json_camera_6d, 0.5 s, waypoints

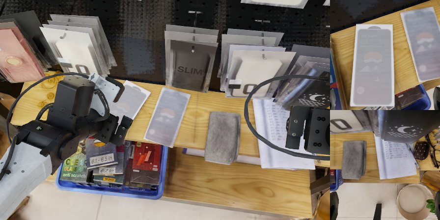R 267 30 534, 6 -7 100, 99 11 -6, 98. L -129 8 740, 31 -18 93, 88 43 -20, 98. Camera 802, 0 -40 -91
{"right": {"position": [0.267, 0.030, 0.534], "rotation": [0.106, -0.992, -0.074, 0.992, 0.111, -0.056], "gripper": 0.098}, "left": {"position": [-0.129, 0.008, 0.740], "rotation": [0.367, -0.884, -0.290, 0.878, 0.432, -0.204], "gripper": 0.098}}

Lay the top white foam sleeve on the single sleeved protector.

{"right": {"position": [0.267, 0.030, 0.534], "rotation": [0.106, -0.992, -0.074, 0.992, 0.111, -0.056], "gripper": 0.098}, "left": {"position": [-0.137, 0.020, 0.819], "rotation": [0.190, -0.942, -0.275, 0.970, 0.223, -0.095], "gripper": 0.098}}
